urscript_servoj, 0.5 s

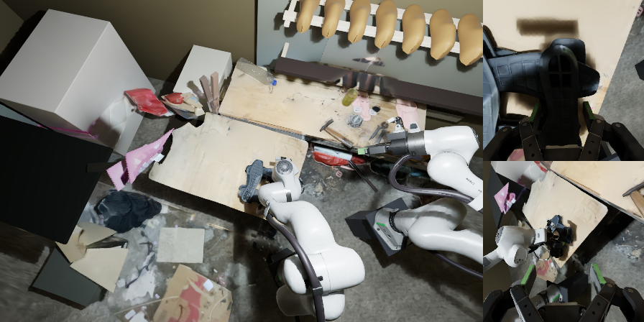R joints 14 -46 -6 -155 40 132 -3, 401 -155 392, 36 60 -72, -1 -77 -64, 86. L joints -5 12 -11 -140 -2 147 23, 440 162 57, -10 -3 -99, -57 -82 8, 66. Camera 380 416 1349, 20 -10 -98, -43 -90 0
servoj([0.2380, -0.7945, -0.1033, -2.6980, 0.7043, 2.3124, -0.0572]) # right
rq_move(0) # right
servoj([-0.0867, 0.2051, -0.1982, -2.4473, -0.0397, 2.5635, 0.3944]) # left
rq_move(58) # left

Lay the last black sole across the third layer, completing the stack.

rq_move(1) # right
servoj([-0.0867, -0.1062, -0.2028, -2.5321, -0.0813, 2.3658, 0.4177]) # left
rq_move(0) # left
